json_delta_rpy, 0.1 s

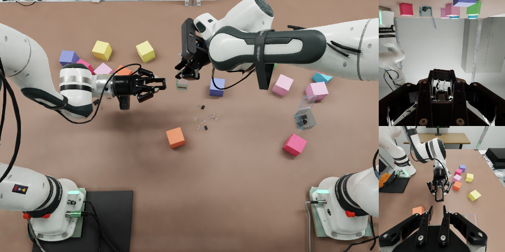R 387 59 281, -3 63 -78, 100 4 0, 33. L 384 126 207, 5 -100 -2, 100 5 0, 30. Camera -95 17 1036, 35 1 -94, 0 -100 -1

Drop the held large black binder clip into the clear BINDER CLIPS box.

{"left": {"position": {"x": 0.8, "y": -0.4, "z": -1.9}, "rotation": {"roll": 0.2, "pitch": -0.1, "yaw": 0.0}, "grip": 0.00}}
